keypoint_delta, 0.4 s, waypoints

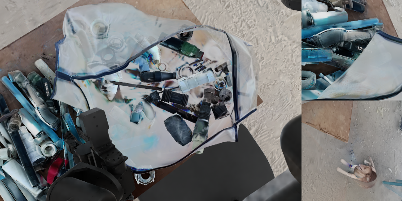R 321 729 442, -62 58 53, 66 2 75, 105. L -193 894 94, -53 74 43, 83 35 43, 19. Camera 970, 0 98 20, 100 0 0

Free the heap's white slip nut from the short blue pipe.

L509512491471483496493485508
